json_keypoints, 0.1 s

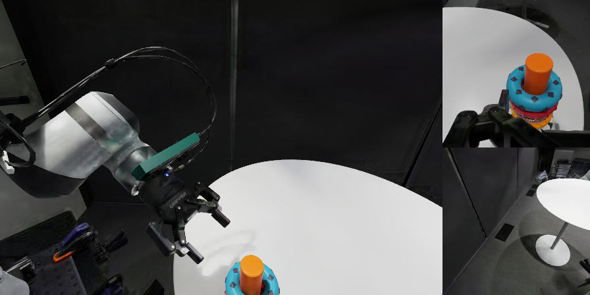R 361 -285 206, 22 -84 -50, -97 -25 0, 86. Camera 186 -484 542, 61 63 -47, 72 -70 -1
{"arm": {"points": [334.9, -184.8, 266.7, 412.5, -271.8, 206.6, 310.2, -298.5, 206.3]}}

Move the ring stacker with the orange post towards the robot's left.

{"arm": {"points": [342.6, -212.5, 251.7, 410.2, -302.2, 191.6, 327.3, -323.9, 192.0]}}
